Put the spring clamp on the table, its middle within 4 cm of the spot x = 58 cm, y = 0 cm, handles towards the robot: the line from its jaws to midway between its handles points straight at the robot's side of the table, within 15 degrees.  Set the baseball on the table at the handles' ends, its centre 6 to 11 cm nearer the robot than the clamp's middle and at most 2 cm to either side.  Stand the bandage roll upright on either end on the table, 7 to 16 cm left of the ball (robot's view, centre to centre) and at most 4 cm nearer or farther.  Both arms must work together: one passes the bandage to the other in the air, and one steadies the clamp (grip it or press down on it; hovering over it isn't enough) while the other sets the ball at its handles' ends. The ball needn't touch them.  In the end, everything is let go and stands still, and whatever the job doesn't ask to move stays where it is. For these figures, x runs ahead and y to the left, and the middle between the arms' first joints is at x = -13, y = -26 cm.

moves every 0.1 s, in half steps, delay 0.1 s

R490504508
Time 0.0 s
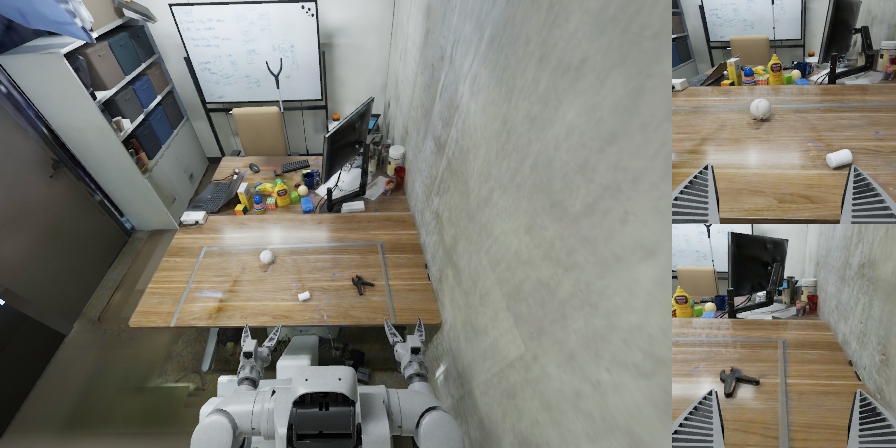C547 R556763369501533595600497499119e535716207 L420768366494538592600504504119e425714204

R478506516498502501500
R452514533498506501500
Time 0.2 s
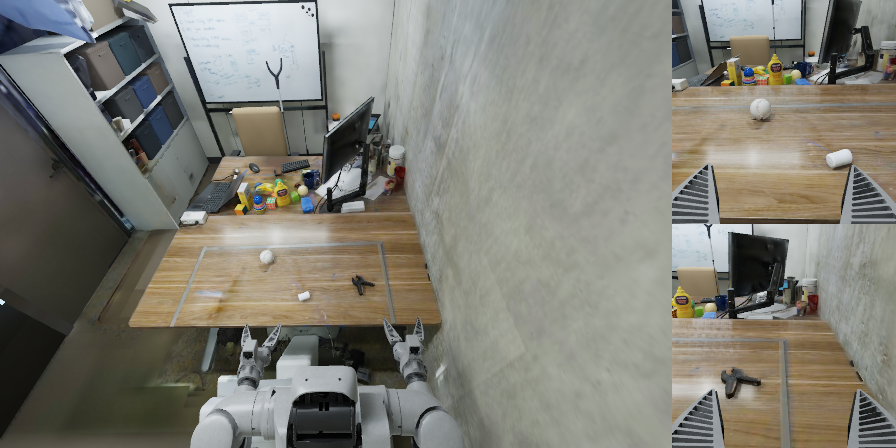C547 R555764370502533594600498499119e535716207 L420768366494538592600504504119e425714204

R430516551498508501500
R415520566496508501500
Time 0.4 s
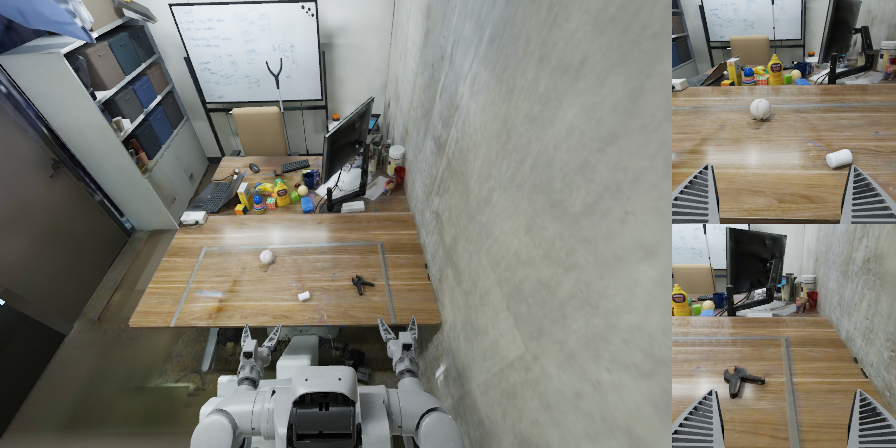C547 R549766373504534594600498497119e534720210 L420768366494538592600504504119e425714204

R409522575496506501500
R417522580496502499500
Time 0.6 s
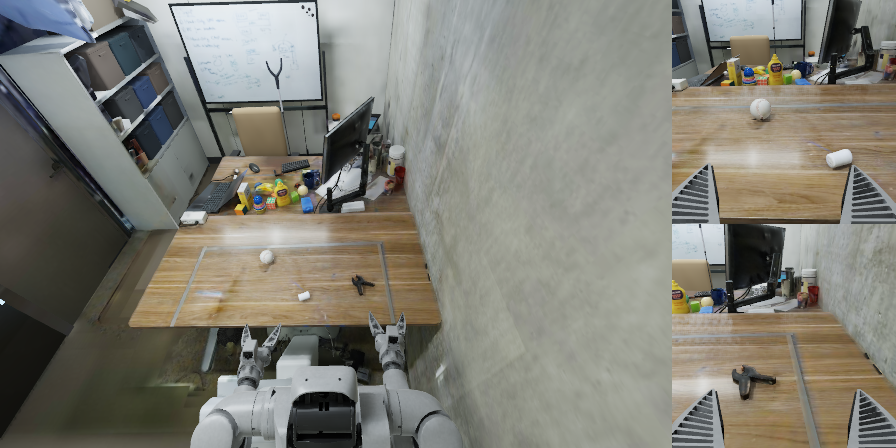C547 R540769379506536593600499494119e532728215 L420768366494538592600504504119e425714204

R428526581495498497500
R442526580493492498495
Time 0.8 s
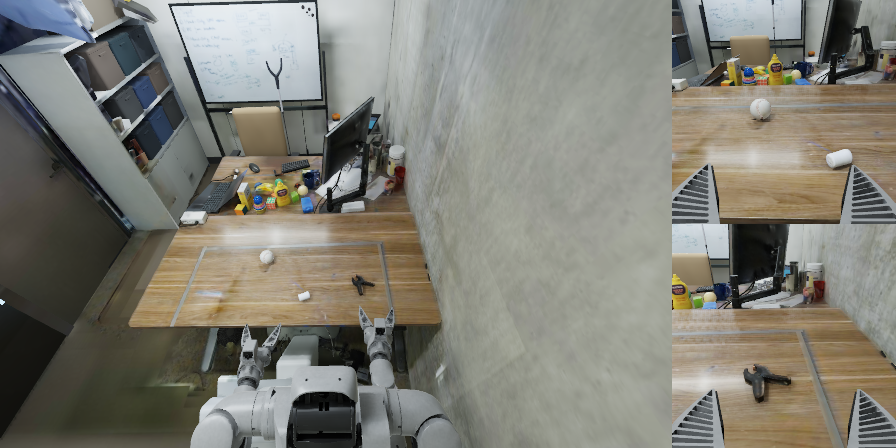C547 R531772386506539592600498494119e530737223 L420768366494538592600504504119e425714204

R452526577493488498495
R465526577491480497492
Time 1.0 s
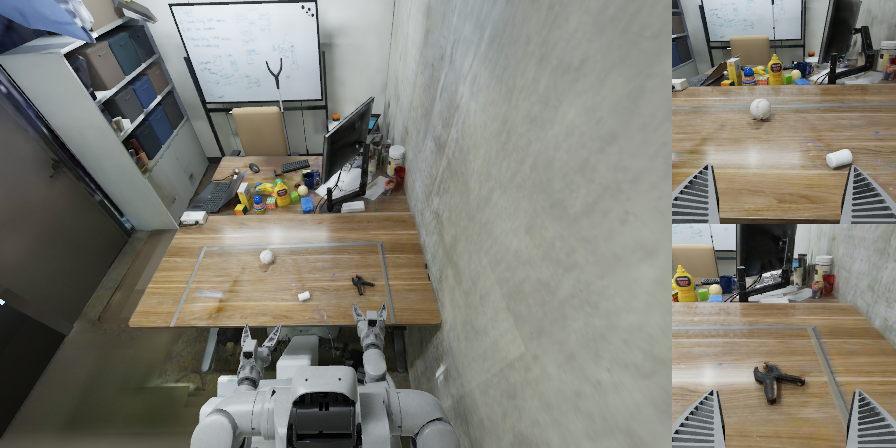C547 R525776393503542591600497498115e528745233 L420768366494538592600504504119e425714204

R475530576490476495495
R487528576487470494491
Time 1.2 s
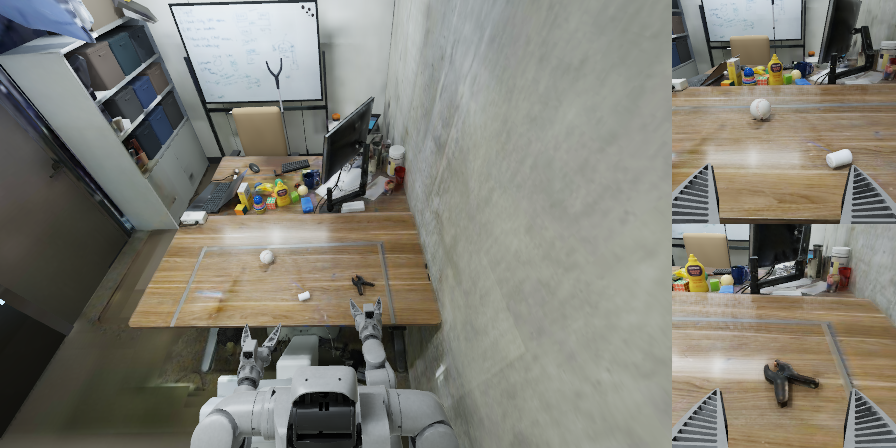C547 R523780400497546589600496505110e528752244 L420768366494538592600504504119e425714204

R495532573487464494494
R513530576487458492490
